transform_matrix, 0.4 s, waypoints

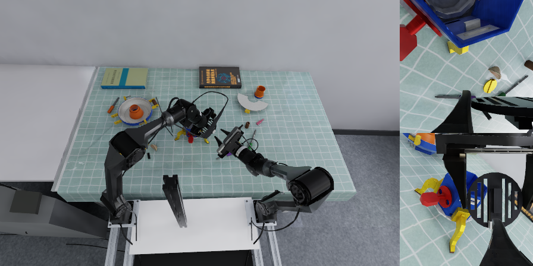R 284 -113 171, 79 55 -26, 60 -63 49, 34. L 342 -63 149, 20 -44 -87, 63 -63 46, 79. Camera -194 -8 968, 52 -2 -85, -1 -100 2
right matrix: -0.110 0.601 0.792 0.284 0.544 -0.630 0.554 -0.113 0.832 0.492 -0.258 0.171; gripper: 0.034
left matrix: 0.753 0.626 0.201 0.342 0.640 -0.628 -0.442 -0.063 -0.151 0.462 -0.874 0.149; gripper: 0.079

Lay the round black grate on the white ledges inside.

right matrix: -0.116 0.607 0.786 0.283 0.543 -0.624 0.562 -0.111 0.831 0.493 -0.257 0.169; gripper: 0.035
left matrix: 0.734 0.656 0.176 0.333 0.650 -0.603 -0.462 -0.068 -0.196 0.453 -0.869 0.140; gripper: 0.037
